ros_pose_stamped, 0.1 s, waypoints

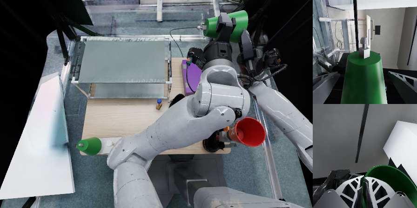R 489 -51 462, 31 55 78, 95 -19 -24, 5. L 516 16 451, 97 -18 -17, 17 -1 99, 77. Camera 165 202 792, 32 0 -95, -1 -100 0
right_pose: {position: {x: 0.4892, y: -0.0515, z: 0.4618}, orientation: {x: -0.314, y: -0.109, z: -0.706, w: 0.625}}
right_gripper: {position: 0.0050}
left_pose: {position: {x: 0.5164, y: 0.0163, z: 0.4507}, orientation: {x: 0.582, y: 0.494, z: 0.410, w: 0.499}}
left_gripper: {position: 0.0772}

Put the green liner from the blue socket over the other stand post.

right_pose: {position: {x: 0.4891, y: -0.0520, z: 0.4618}, orientation: {x: -0.314, y: -0.107, z: -0.706, w: 0.626}}
right_gripper: {position: 0.0000}
left_pose: {position: {x: 0.5235, y: 0.0149, z: 0.4496}, orientation: {x: 0.582, y: 0.494, z: 0.409, w: 0.499}}
left_gripper: {position: 0.0776}
